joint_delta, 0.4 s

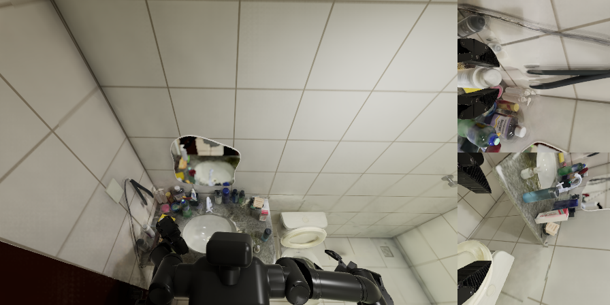R joints 41 -84 56 -67 -104 -82 55, 173 -529 123, 70 56 -44, 62 -78 0, 105. L joints 32 17 17 -164 64 46 83, 303 381 286, 63 62 -46, 70 -72 0, 37. Camera -99 9 1309, 68 0 -73, 1 -100 1

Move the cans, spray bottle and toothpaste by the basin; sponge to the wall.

L504529395494438504454463
